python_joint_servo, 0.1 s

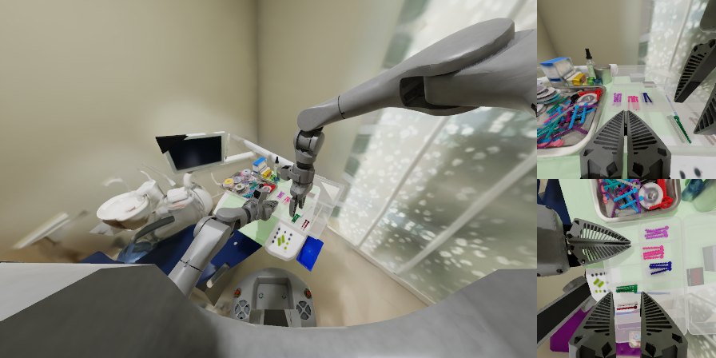R joints 24 -18 -130 -82 121 -61 -5, 249 -100 66, 0 0 -100, 75 -67 0, 61. L joints 92 14 17 -116 -3 41 -18, 323 -8 34, 72 -52 -47, -58 -81 1, 2. Base. Camera -222 25 586, 81 1 -59, 1 -100 0
right.servo_j([0.427, -0.319, -2.263, -1.437, 2.115, -1.065, -0.095])
right.gripper.move(0.061)
left.servo_j([1.611, 0.237, 0.303, -2.022, -0.048, 0.713, -0.306])
left.gripper.move(0.002)
base.move(0.000, 0.000, 0.000)

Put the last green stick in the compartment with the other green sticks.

right.servo_j([0.434, -0.325, -2.263, -1.447, 2.113, -1.067, -0.090])
left.gripper.move(0.026)
